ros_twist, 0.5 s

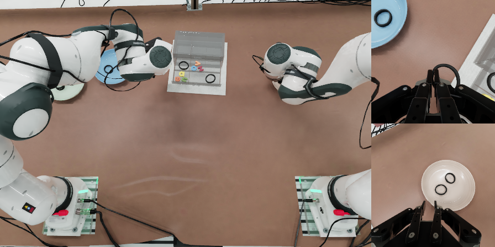R 507 -352 60, 29 -27 -92, -68 -74 0, 28. L 537 184 100, 43 20 -88, 46 -89 2, 6. Camera -44 20 1046, 32 3 -95, 0 -100 -3

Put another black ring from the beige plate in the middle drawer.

right_twist: {linear: {x: 0.006, y: -0.098, z: -0.035}, angular: {x: 0.01, y: 0.01, z: -0.04}}
right_gripper: {position: 0.028}
left_twist: {linear: {x: -0.004, y: -0.147, z: 0.014}, angular: {x: -0.01, y: 0.04, z: -0.23}}
left_gripper: {position: 0.000}
